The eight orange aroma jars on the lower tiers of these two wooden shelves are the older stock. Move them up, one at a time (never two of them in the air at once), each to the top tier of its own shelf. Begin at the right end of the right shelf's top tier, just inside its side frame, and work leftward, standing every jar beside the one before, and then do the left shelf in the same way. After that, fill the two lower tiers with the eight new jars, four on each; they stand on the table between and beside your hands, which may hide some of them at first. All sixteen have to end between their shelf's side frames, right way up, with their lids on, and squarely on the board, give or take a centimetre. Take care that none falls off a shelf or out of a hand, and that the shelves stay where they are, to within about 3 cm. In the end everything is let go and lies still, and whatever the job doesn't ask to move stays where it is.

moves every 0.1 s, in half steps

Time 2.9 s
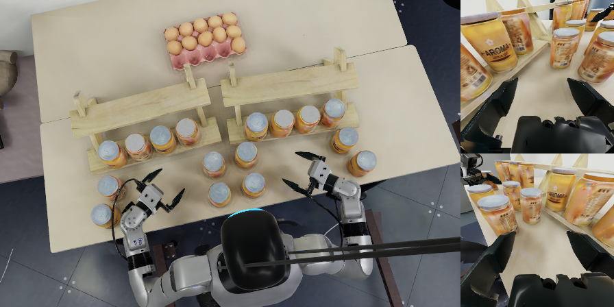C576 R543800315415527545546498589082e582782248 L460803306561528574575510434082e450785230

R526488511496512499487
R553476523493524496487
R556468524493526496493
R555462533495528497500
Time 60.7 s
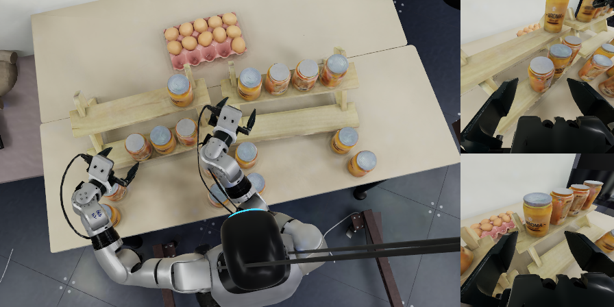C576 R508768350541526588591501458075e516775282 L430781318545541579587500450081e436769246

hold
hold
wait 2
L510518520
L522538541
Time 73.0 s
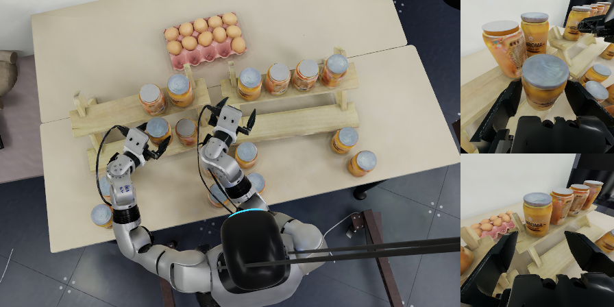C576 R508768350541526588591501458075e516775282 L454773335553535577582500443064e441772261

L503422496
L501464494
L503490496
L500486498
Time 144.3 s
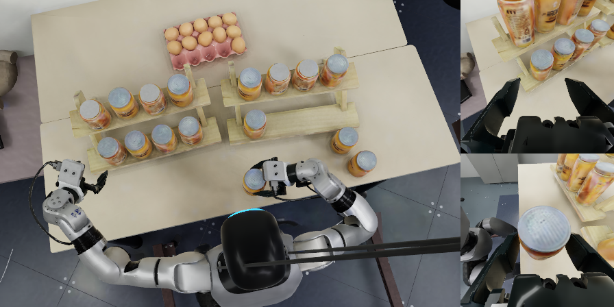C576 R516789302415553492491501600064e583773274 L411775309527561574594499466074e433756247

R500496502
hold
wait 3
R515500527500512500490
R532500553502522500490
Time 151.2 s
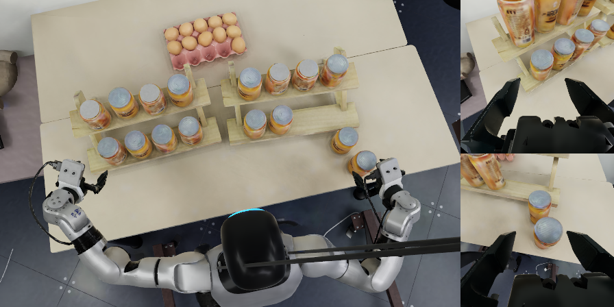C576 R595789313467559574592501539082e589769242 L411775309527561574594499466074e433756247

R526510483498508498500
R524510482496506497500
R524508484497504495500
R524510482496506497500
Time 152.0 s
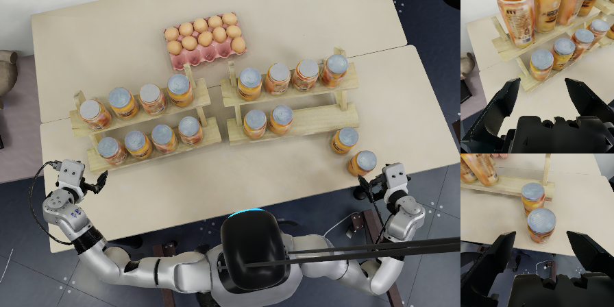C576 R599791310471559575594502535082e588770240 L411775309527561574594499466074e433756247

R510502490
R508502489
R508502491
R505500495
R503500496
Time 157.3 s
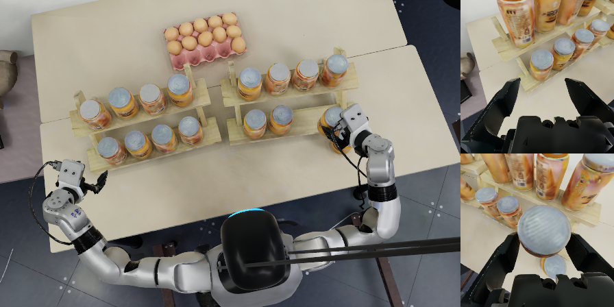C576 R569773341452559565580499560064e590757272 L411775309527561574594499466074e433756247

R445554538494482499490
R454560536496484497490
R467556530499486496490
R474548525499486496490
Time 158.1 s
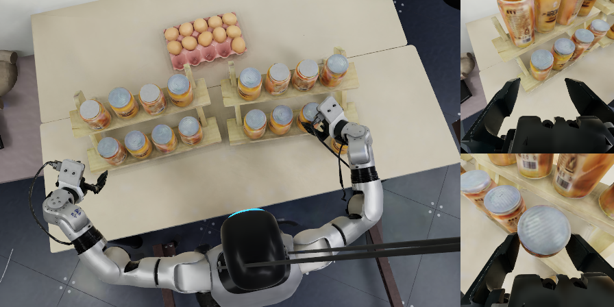C576 R557789350442560555570503571064e584764281 L411775309527561574594499466074e433756247

R485508515
R489508512
R492508509
R493502507
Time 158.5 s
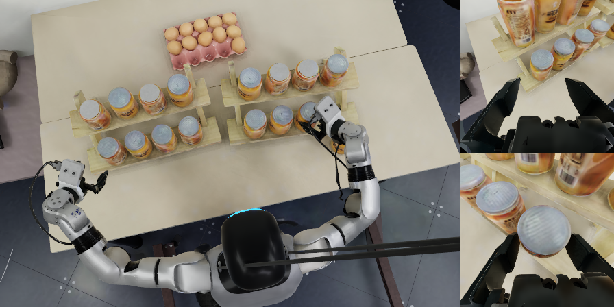C576 R556791351442560555570502571064e582765282 L411775309527561574594499466074e433756247

R495502505
R495506503
R495504503500498498520
R498502502500500498520
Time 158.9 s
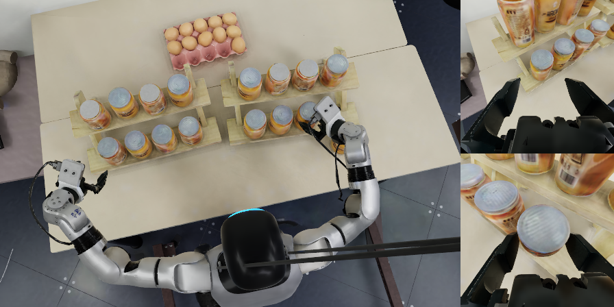C576 R556792351442560556570501571073e582765282 L411775309527561574594499466074e433756247

R498504500498500498516
R496502499
R496502501
R496502501
R496502501
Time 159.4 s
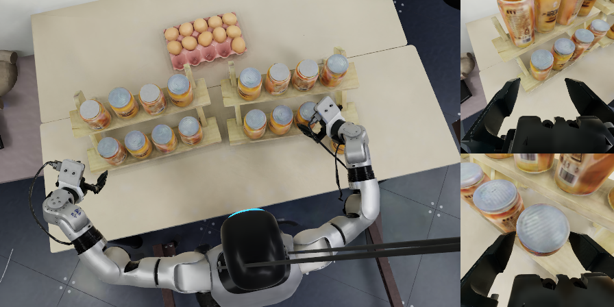C576 R556792351443560556570501571082e582765282 L411775309527561574594499466074e433756247

R496500501
R496500501
hold
hold
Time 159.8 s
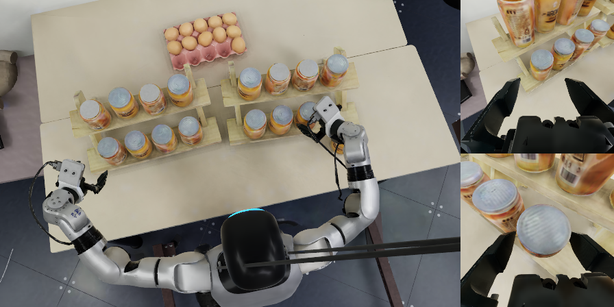C576 R556792351443560556570501571082e582765282 L411775309527561574594499466074e433756247

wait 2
R520472480
R541444459
R551438449502502502500
R546444452503502507500
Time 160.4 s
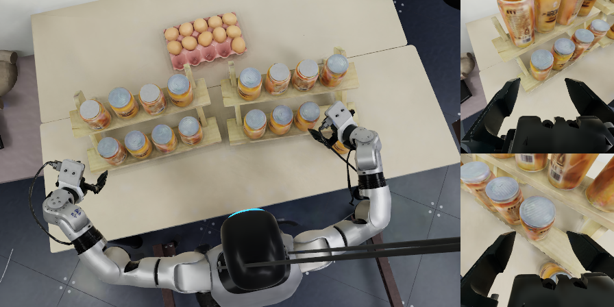C576 R564786345446563556572499570082e587761276 L411775309527561574594499466074e433756247

R531462467505502507500
R538480475505506505500
R549500471505508503500
R555506472504510503500
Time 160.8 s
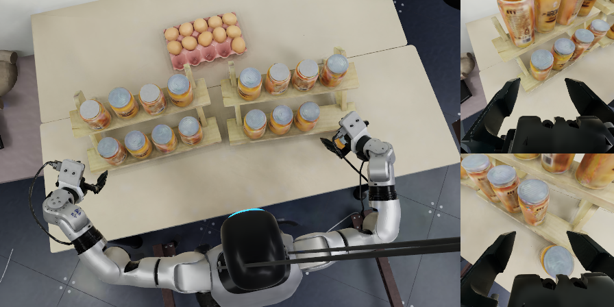C576 R573786338448563558575501566082e591760268 L411775309527561574594499466074e433756247

R554500474507510504500
R556506473506512501500
R558510473506512501500
R540500486506508499500
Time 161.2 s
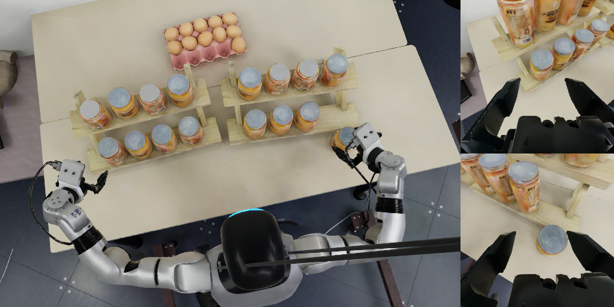C576 R581789333450561562579501562082e592761262 L411775309527561574594499466074e433756247

R535500489504506499500
R533504486
R536508483500506500500
R531506486
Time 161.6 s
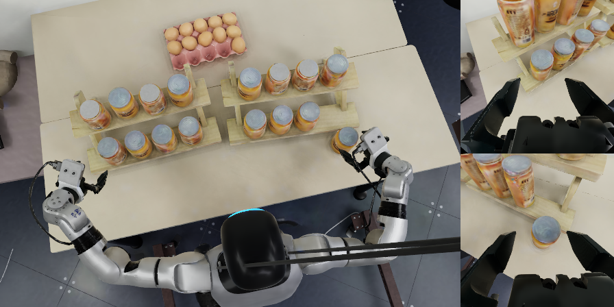C576 R586790331452560564580501560082e592762259 L411775309527561574594499466074e433756247

R525506487
R523506488
R521506488500504500500
R522504490
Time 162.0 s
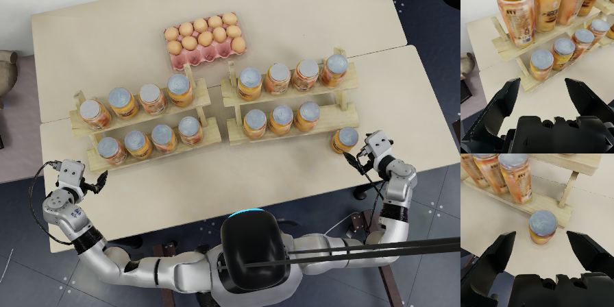C576 R589791329452560564581501559082e592762258 L411775309527561574594499466074e433756247

R521506488
R518504489500504498500
R514502493
R509500496
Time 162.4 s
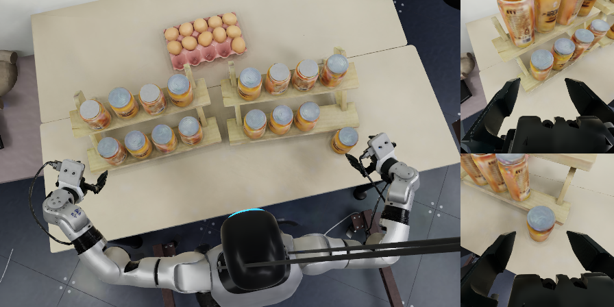C576 R590791328453560565581501558082e592763257 L411775309527561574594499466074e433756247

R507500497
R505500497
R505500497
R505500497
hold
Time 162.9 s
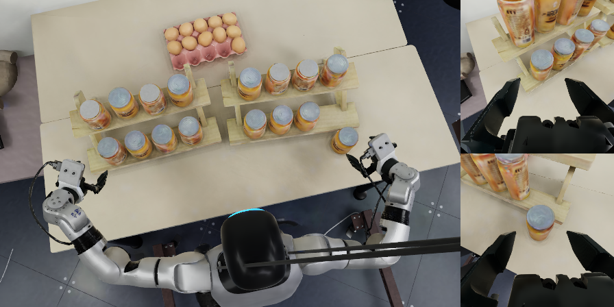C576 R591791328454560565581500558082e592763257 L411775309527561574594499466074e433756247

hold
hold
R489522516
R477542534
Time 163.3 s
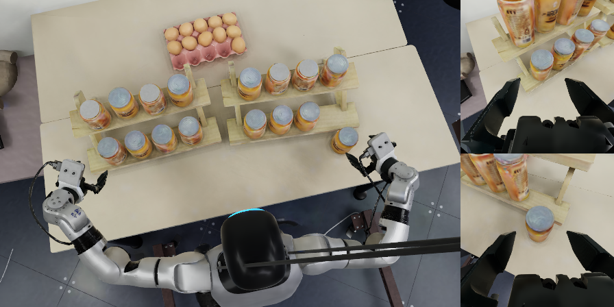C576 R590792330453559566582500558082e592764258 L411775309527561574594499466074e433756247

R469556541
R473562533
R481550525
R484540517
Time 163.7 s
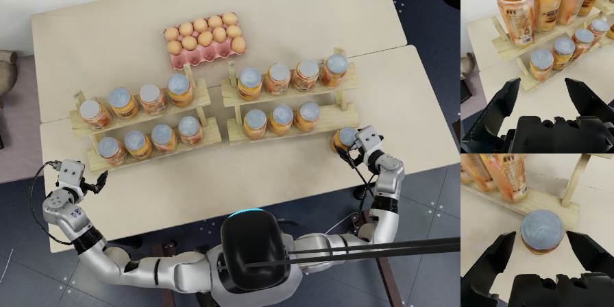C576 R585800336453559566582500558082e590768264 L411775309527561574594499466074e433756247

R490526508
R493516505
R495508503498500500460
R495504503500500500460
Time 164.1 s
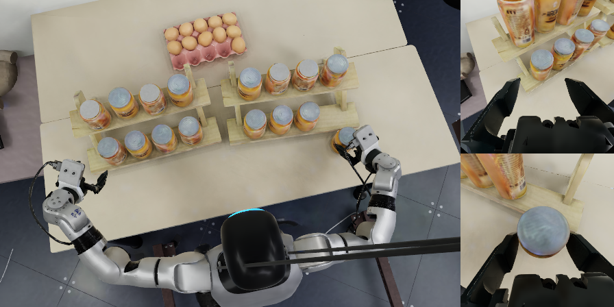C576 R585803337454560565582500557065e589769265 L411775309527561574594499466074e433756247

R493502503500498500460
R495502503500498500460
R496502501500498500460
R496502501500500500460
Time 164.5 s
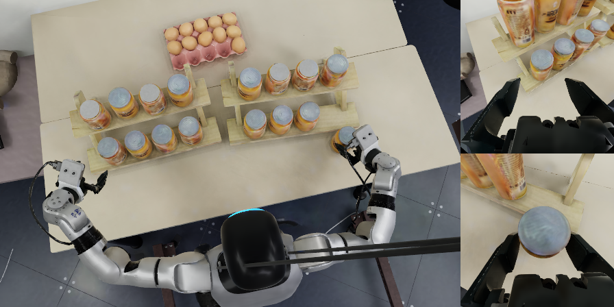C576 R585803337454560565582500558064e589769265 L411775309527561574594499466074e433756247

R496480499
R496458499
R498424500
R497394505
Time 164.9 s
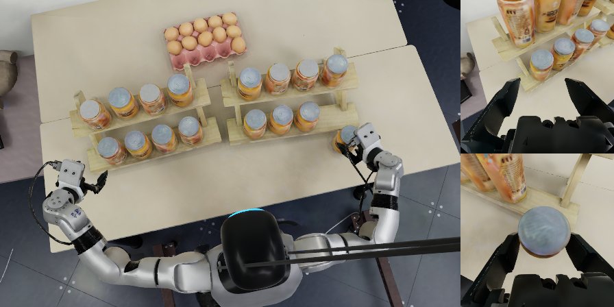C576 R585796337456563564582500557064e590766265 L411775309527561574594499466074e433756247

R495418505505498505490
R493458503503498505490
R495482503
R497482505
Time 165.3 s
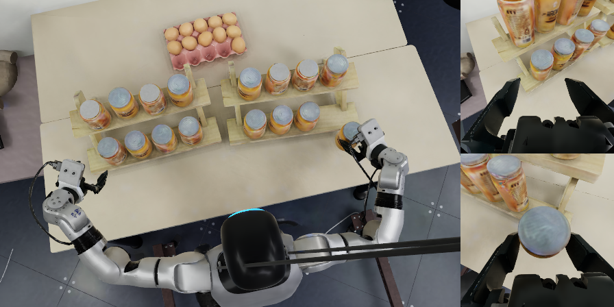C576 R585791337455562564582501557064e591762265 L411775309527561574594499466074e433756247

R497482505
R497484505
R497486504
R499490504
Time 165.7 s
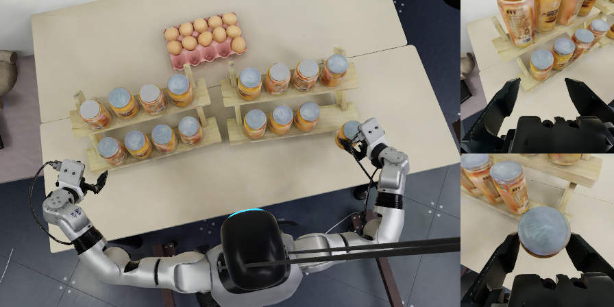C576 R585789337454561565582501557064e591762265 L411775309527561574594499466074e433756247

R500494502
hold
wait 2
R491500525
R480500549
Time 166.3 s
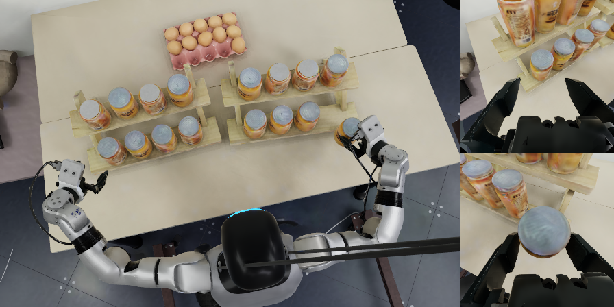C576 R582787340452558566581500558064e590762268 L411775309527561574594499466074e433756247

R472510560
R480526549491504496490
R482532537489504496490
R489528522491504496490
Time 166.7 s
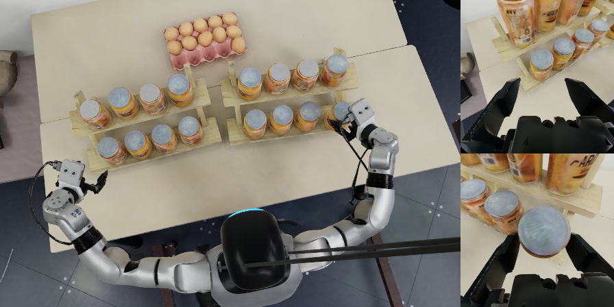C576 R577787350452558566581501558064e586762277 L411775309527561574594499466074e433756247

R493524517493502495490
R490520518495500495490
R488516520
R491514515
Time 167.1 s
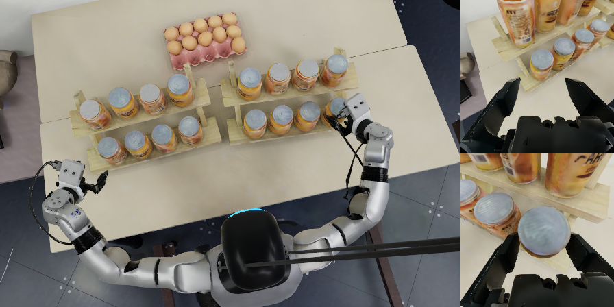C576 R576788353453559565582502557064e584762281 L411775309527561574594499466074e433756247

R495518507
R497520504
R496520501
R498520502
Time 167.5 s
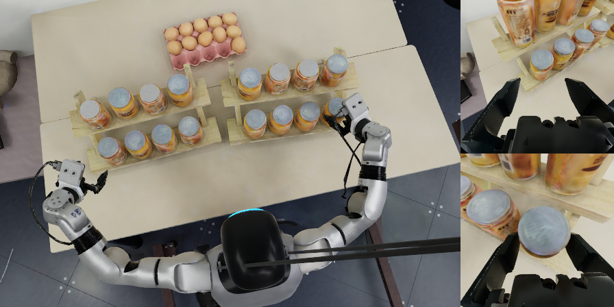C576 R575791354453560565582502558064e583763282 L411775309527561574594499466074e433756247

R498514500498498498516
R500508500500500498516
R500504498498500498513
R498506498
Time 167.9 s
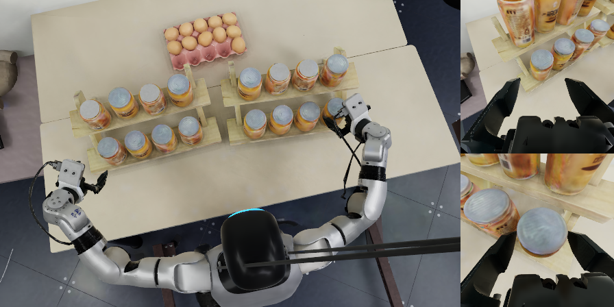C576 R575791355453559566582501557078e583763282 L411775309527561574594499466074e433756247

R498508498
R496510497
R496510497
R498508498
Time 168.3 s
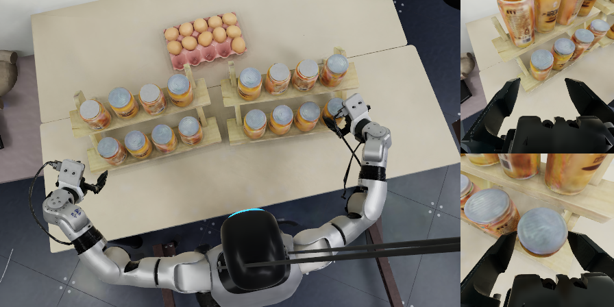C576 R575791354453559566582501557078e583763282 L411775309527561574594499466074e433756247

R498508498
R498506500
hold
hold
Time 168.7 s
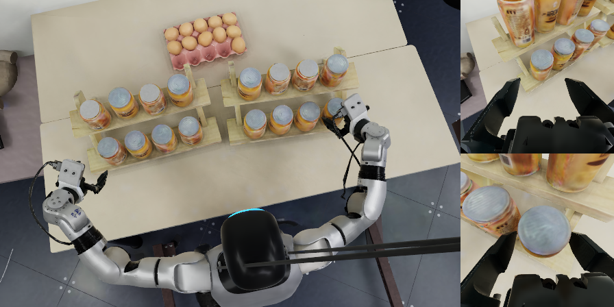C576 R575792354453560565582501558078e583763282 L411775309527561574594499466074e433756247

hold
hold
R511482486
R522464470
R526448460
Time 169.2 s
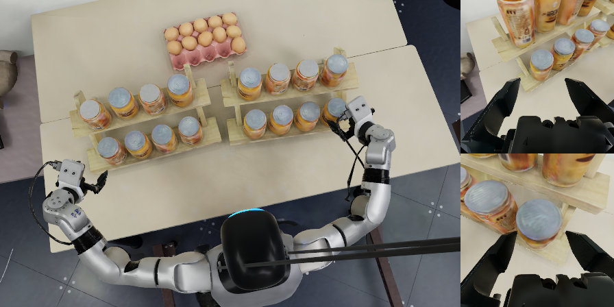C576 R579789351456562565582500557078e586761279 L411775309527561574594499466074e433756247

R518438461
R524424452505498503500
R532412441504498503500
R518432461505496505500
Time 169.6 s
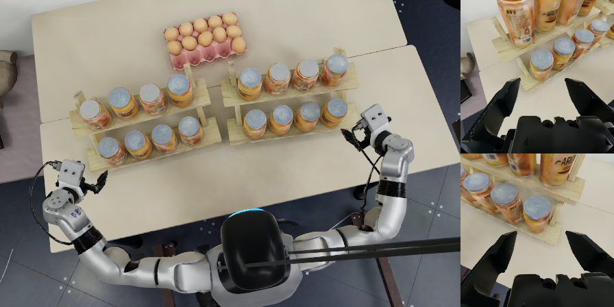C576 R586779341457564564583499556078e590755271 L411775309527561574594499466074e433756247

R500454488507496507500
R494480501505498505500
R498492500
R500492500
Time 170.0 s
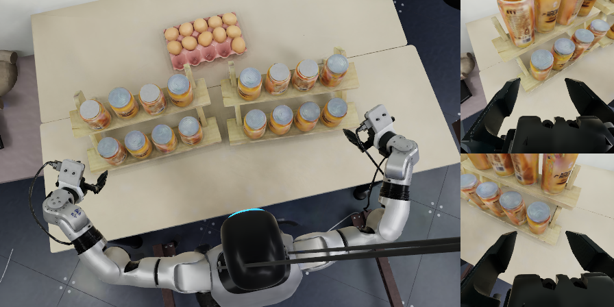C576 R585776341455561565582500558078e591753270 L411775309527561574594499466074e433756247

R500494500
hold
hold
hold
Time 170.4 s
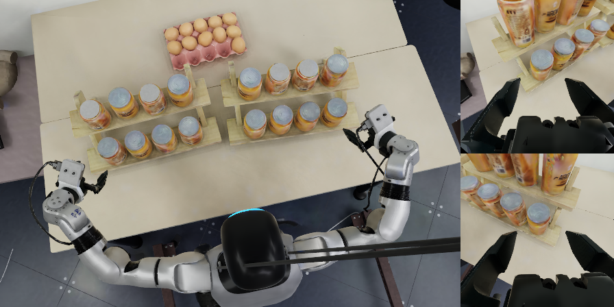C576 R585775341454561565582500558078e591753270 L411775309527561574594499466074e433756247

hold
hold
hold
hold
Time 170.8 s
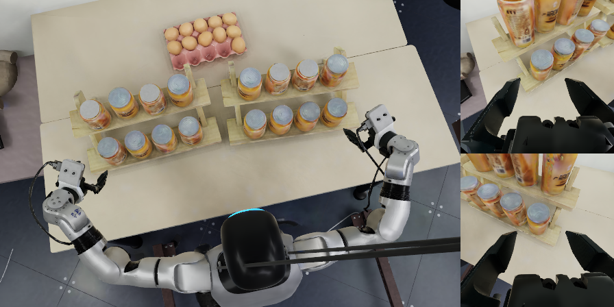C576 R585775341454561565582500557078e591753270 L411775309527561574594499466074e433756247

hold
hold
hold
hold
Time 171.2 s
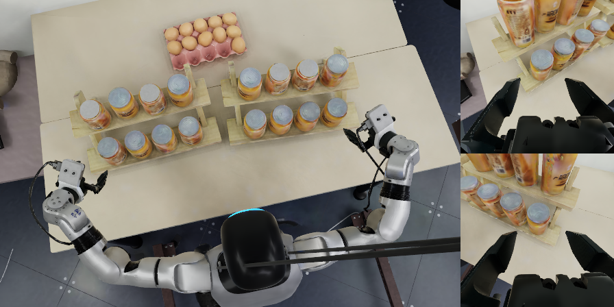C576 R585775341454561565582500557078e591753270 L411775309527561574594499466074e433756247

hold
hold
hold
hold
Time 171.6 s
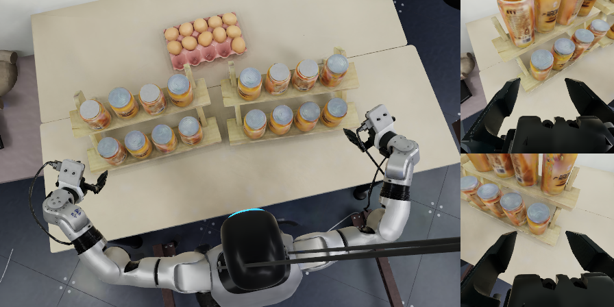C576 R585775341454561565582500557078e591753270 L411775309527561574594499466074e433756247

done
